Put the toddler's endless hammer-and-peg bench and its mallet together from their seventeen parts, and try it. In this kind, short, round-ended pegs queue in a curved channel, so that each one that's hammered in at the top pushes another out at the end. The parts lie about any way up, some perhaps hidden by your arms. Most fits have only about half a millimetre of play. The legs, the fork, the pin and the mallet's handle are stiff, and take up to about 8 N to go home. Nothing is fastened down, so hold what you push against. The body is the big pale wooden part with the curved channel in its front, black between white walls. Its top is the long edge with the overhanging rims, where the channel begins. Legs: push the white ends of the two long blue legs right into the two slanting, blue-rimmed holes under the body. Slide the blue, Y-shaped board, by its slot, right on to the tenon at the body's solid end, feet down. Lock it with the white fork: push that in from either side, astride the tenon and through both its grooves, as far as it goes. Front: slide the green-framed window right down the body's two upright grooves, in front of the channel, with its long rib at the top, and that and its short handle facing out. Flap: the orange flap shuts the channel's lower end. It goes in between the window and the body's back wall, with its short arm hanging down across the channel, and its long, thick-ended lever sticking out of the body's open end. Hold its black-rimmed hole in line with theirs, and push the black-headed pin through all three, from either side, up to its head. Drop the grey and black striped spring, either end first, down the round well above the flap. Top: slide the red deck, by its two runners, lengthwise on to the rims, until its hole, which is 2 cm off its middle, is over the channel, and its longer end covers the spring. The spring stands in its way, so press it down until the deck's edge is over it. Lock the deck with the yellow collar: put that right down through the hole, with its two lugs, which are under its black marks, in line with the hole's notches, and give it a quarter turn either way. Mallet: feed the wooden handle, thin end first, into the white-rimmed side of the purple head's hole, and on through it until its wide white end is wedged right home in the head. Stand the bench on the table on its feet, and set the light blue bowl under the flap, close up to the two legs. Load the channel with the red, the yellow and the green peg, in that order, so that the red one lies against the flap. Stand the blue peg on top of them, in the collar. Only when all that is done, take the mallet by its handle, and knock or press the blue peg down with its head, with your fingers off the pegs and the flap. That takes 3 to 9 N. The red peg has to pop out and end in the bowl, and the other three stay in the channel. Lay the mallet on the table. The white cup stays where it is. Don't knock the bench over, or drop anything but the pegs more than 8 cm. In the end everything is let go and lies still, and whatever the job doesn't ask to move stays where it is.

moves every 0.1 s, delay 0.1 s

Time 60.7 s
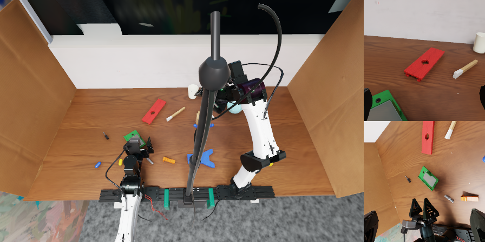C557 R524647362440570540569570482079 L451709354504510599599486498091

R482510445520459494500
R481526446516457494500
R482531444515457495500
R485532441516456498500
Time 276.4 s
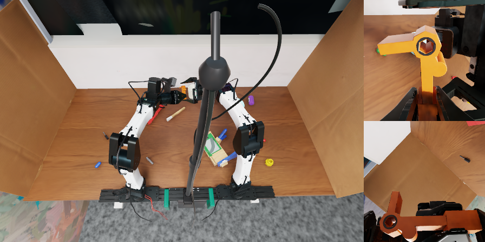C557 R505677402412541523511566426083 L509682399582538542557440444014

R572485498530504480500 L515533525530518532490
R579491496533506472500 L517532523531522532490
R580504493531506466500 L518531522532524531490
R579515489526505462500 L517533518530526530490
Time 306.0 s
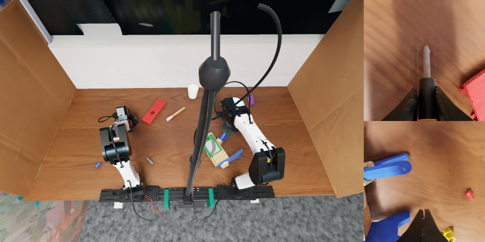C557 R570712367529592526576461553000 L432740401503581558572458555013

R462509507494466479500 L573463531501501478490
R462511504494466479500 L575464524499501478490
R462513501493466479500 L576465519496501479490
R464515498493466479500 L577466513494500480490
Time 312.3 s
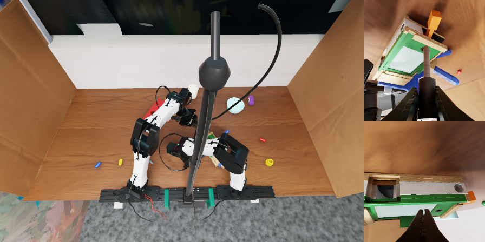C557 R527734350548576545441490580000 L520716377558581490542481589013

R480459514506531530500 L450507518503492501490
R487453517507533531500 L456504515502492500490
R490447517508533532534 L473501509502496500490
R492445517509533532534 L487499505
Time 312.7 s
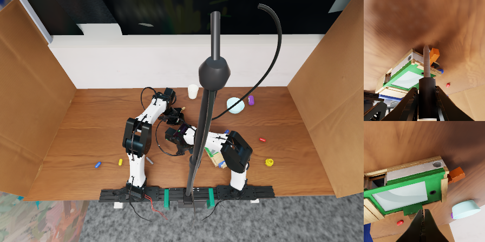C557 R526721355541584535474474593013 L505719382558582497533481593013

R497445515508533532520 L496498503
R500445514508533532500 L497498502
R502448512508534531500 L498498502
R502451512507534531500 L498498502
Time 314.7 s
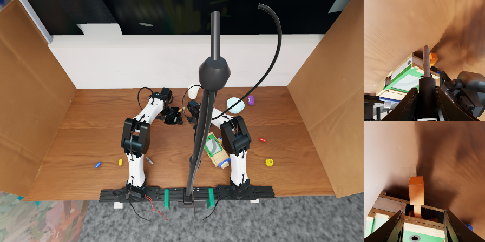C557 R538738378522597506569480569033 L504719383558582498534479592013

R493504499
R494503499
R496502499
R497500501
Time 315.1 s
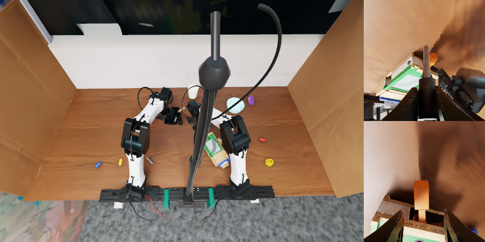C557 R537739378520598505570482569033 L504719383558581498534479592013

R498499501
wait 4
R501508501
R502517502499500500500
R505523499
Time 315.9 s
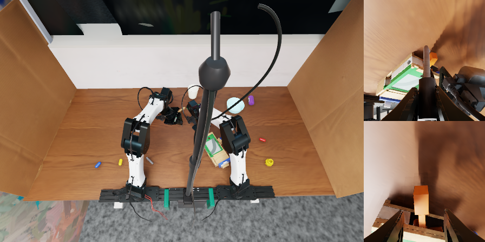C557 R536740380518598508571482568033 L504719383558581497534479592013

R507526496496500498500
R506517495497499498500
R505509495
R504504496
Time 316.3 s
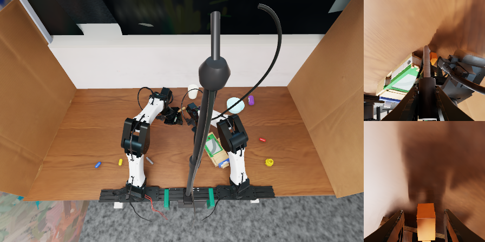C557 R536746379519598506571482569033 L504719383558581497534479592013

R504503497
R504503497
R504503497
R504503497499500499478
R503502498499500500478
R503501499499500499489
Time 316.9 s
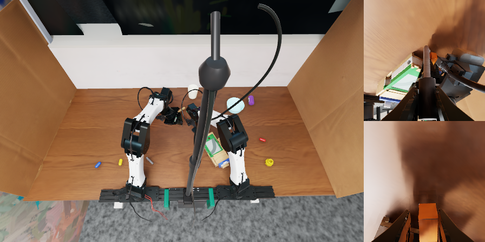C557 R537747379520598505570483569014 L504719383558581497534479592013

R502500500
R502500500
R502500500
R502500500
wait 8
R500499500501500501500
R498498500
R499498498
R499498499
R499498499
R499498499
R499498499
R499498498
R499498498
R499498498
R499498499
R499498499
R499498499
R499498499
R499499499
R499499498
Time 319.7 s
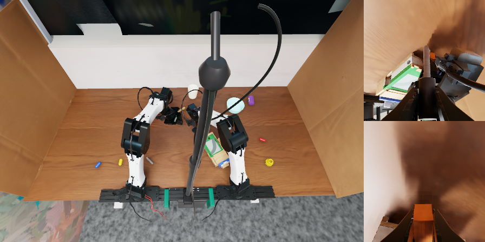C557 R537747379519598505570483569014 L504718383558581498534479592013

R499499497
R499499498
R499499499
R498499499
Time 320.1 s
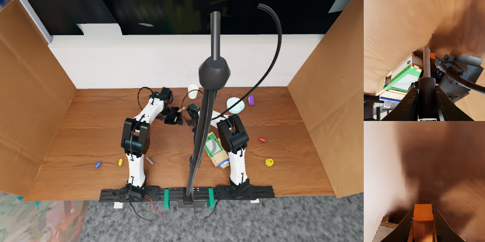C557 R537747379519598506570482569014 L504718383558581498534479592013

R499499499
R499499499
R498499499
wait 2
R499499500500500500520
R500500500500500500520
R500501500500500500511
R499502499
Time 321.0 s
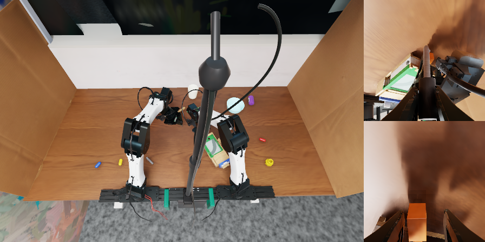C557 R537746379519598506570481569033 L504718383558581498534479592013

R499502499
R500502499
R499497499
R498491498
R497485498
R495479501
R492476505
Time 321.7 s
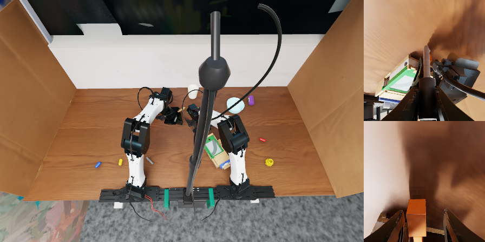C557 R538745376521598502571484569033 L504718383558581498534479592013

R489474509504499502500
R488478511505499503500
R488483513506499503500
R489486513506500503500
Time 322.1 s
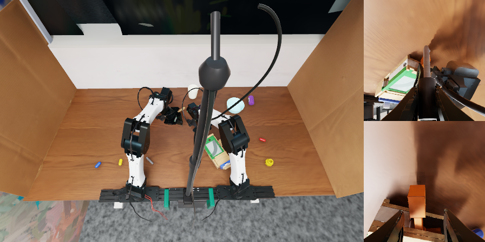C557 R538742375522598500570484569033 L504718383558581498534479592013

R490486512506500503500
R490487512506500503500
R490487512506499503500
R492489510505499503500
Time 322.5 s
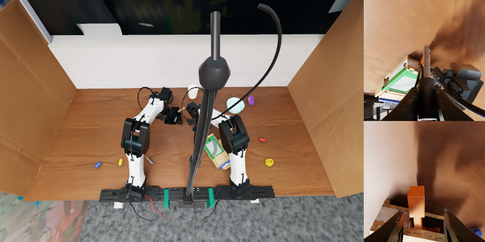C557 R537740376521598502570483569033 L504718383558581498534479592013

R495493506504500502500
R498497503
hold
hold
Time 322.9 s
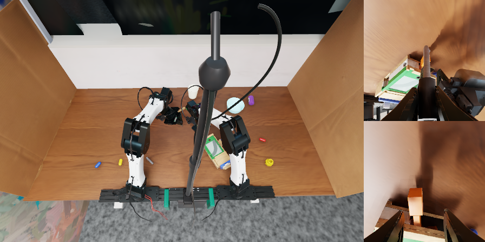C557 R536738377520598505571483569033 L504718383558581498534479592013

hold
R497507500494501493493
R496514498487502485493
R498525498487502485500
R505535497490502487500
R513530496494502491500
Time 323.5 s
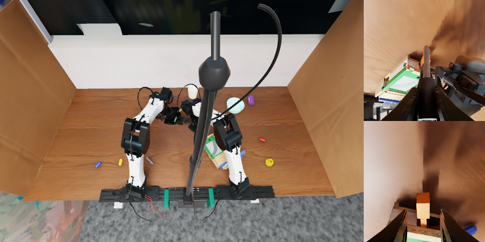C557 R533741377529596495570483570027 L504718383558581498534479592013

R514523499497501493500
R513519498497501495500
R513518495496501494500
R513518493495500494500
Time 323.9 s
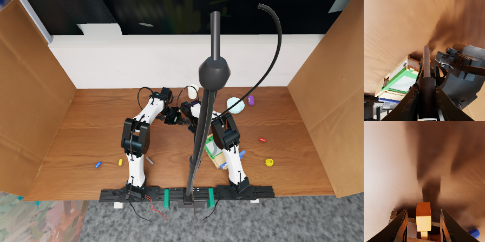C557 R533742378530595496570481569027 L504718383558581498534479592013

R513518492494500494500
R513518492494500494500
R513518492494500494500
R511516492495500495500
R508510495497500497500
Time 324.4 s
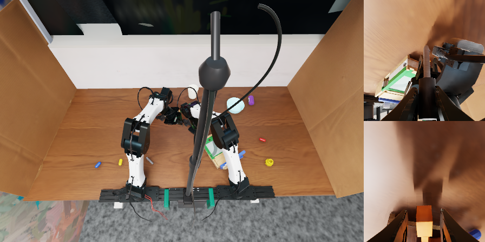C557 R535746377533594492569481570027 L504718383558581498534479592013

R505503499
R503500501
R502500501
hold
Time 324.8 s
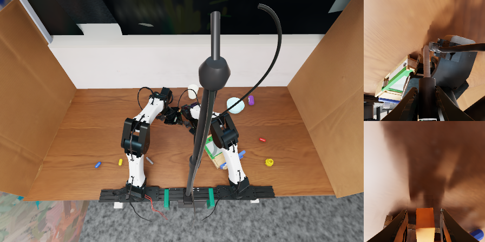C557 R536747376535593492569481570027 L504718383558581498534479592013

hold
hold
R500500500500500500485
R500500500500500500485
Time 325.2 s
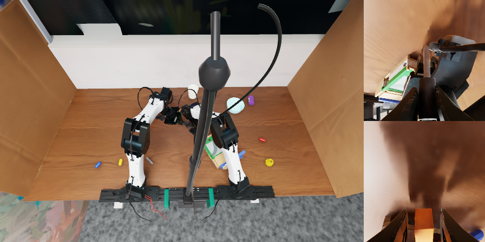C557 R536747376535593492569481570019 L504718383558581498534479592013

R500500500500500500492
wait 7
R502499500
R504498500501500501500
R503498500
R503498499
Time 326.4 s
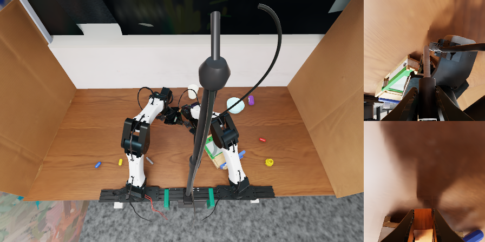C557 R536747376534594492569481570014 L504718383558581498534479592013

R503498499
R503498499
R503498499
R503498499
R503498500
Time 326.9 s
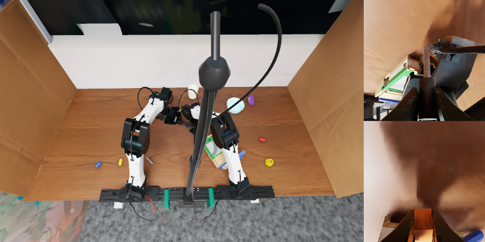C557 R536747376534594493569480570014 L504718383558581498534479592013

R503498500
R503498500
R502499500
hold
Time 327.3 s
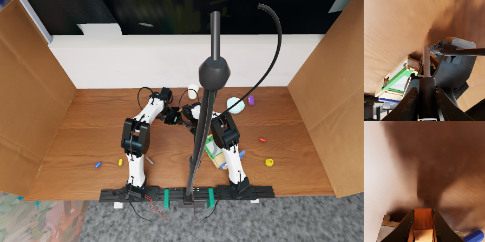C557 R537747376533594492569481570014 L504718383558581498534479592013

hold
hold
R500499501
R500498501501500500500
R500498501
R500498501
R500498501
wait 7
